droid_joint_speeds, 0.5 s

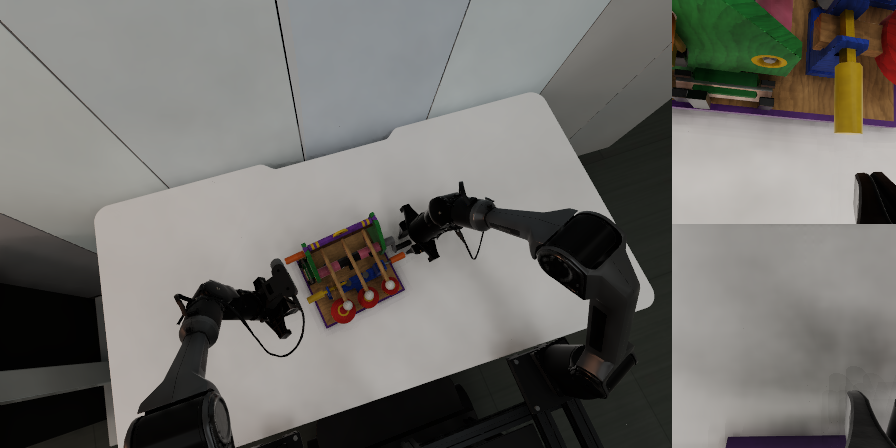R joints 14 132 -73 24 35 85, 357 -130 33, -5 25 -97, -99 -11 2, 35. L joints -7 118 -58 -40 53 101, 293 184 85, -15 -54 -83, -94 -19 30, 0. Camera 197 119 916, 29 -10 -95, -33 -94 0

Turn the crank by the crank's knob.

[-0.03, -0.14, -0.01, -0.08, 0.15, 0.07, 0.64, 0.00, 0.00, 0.00, 0.00, 0.00, 0.00, 1.00]
